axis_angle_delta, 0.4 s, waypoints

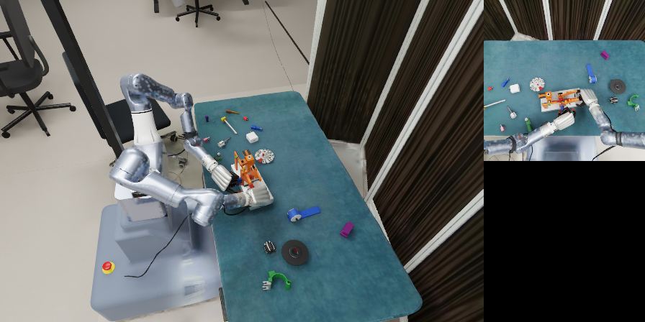R 415 -90 57, -13 78 -61, 99 14 -3, 43, tips -23 93 113, -39 129 134, -34 77 77, -48 82 64, -65 80 58. L 354 -31 54, 67 -6 -74, 10 -98 18, 59, tips -4 89 127, 11 135 149, 13 82 71, 32 78 72, 49 80 66. Camera 225 -829 1142, 12 65 -75, 98 -19 -1

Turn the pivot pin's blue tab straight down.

right position: 0.1 -0.1 0.1; rotation: 0.98 0.08 0.15 3.6; gripper: 4.8; thumb: 0.0 0.0 -0.1; index: 0.0 -0.1 0.0; middle: 0.0 0.0 0.0
left position: -0.9 0.1 0.5; rotation: 0.74 -0.33 -0.59 0.2; gripper: 6.4; thumb: 0.0 0.1 -0.1; index: 0.0 -0.1 0.0
